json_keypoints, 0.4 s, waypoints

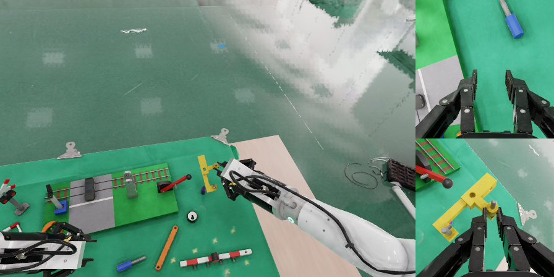R 581 -230 140, 78 32 -54, 60 -65 48, 14. L 454 133 66, 16 -44 -88, -93 24 -29, 38. Camera 231 -48 742, 59 -23 -77, -24 -97 9
{"right": {"points": [487.8, -268.3, 204.7, 571.3, -218.8, 132.1, 591.5, -240.7, 148.3]}, "left": {"points": [434.9, 186.2, 172.3, 427.5, 140.0, 58.1, 480.9, 126.2, 74.8]}}

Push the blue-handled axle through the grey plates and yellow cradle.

{"right": {"points": [501.8, -182.9, 242.5, 586.0, -123.6, 180.1, 597.8, -127.1, 195.8]}, "left": {"points": [394.6, 168.8, 143.9, 380.2, 91.9, 48.2, 438.0, 101.6, 49.8]}}
